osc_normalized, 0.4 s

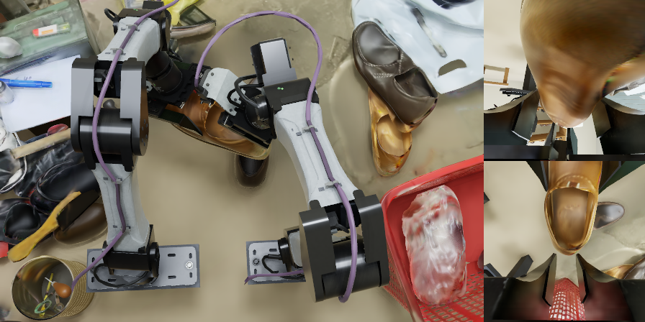R 240 -68 267, 19 41 -89, 91 -42 1, 30. L 295 23 208, -29 -36 -89, 86 -51 -7, 77. Camera -80 -31 1245, 26 -1 -97, -5 -100 0

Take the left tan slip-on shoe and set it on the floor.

[0.096, -0.278, 0.024, 0.008, 0.011, -0.072, -0.98, 0.005, 0.058, -0.063, 0.013, 0.001, -0.136, 0.16]
